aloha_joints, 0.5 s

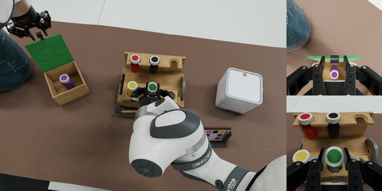R joints 18 5 31 -126 -91 137 120, 499 22 181, 86 2 -51, 2 -100 -1, 38. L joints -8 2 7 -109 9 124 -38, 625 468 244, 21 16 -97, 59 -81 0, 45. Camera 181 24 777, 42 4 -91, 13 -99 1
[-0.145, 0.031, 0.130, -1.907, 0.162, 2.167, -0.663, 0.51, 0.322, 0.096, 0.548, -2.201, -1.583, 2.393, 2.099, 0.43]

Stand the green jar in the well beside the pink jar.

[-0.145, 0.031, 0.130, -1.907, 0.162, 2.167, -0.663, 0.50, 0.327, 0.109, 0.548, -2.210, -1.609, 2.384, 2.130, 0.00]
